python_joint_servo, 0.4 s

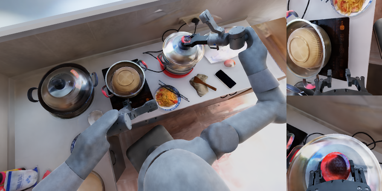R joints 90 101 -80 -89 70 44 36, 458 -529 287, 77 20 -60, 25 -97 -1, 57. L joints -135 26 114 -118 -78 42 -22, 348 -36 241, 31 -37 -88, -89 22 -40, 31. Camera 176 13 931, 25 -19 -95, -61 -79 0
right.servo_j([1.579, 1.766, -1.394, -1.552, 1.218, 0.760, 0.633])
right.gripper.move(0.057)
left.servo_j([-2.349, 0.457, 1.988, -2.064, -1.355, 0.741, -0.392])
left.gripper.move(0.031)

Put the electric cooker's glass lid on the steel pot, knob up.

right.servo_j([1.652, 1.792, -1.209, -1.656, 1.141, 0.975, 0.766])
right.gripper.move(0.017)
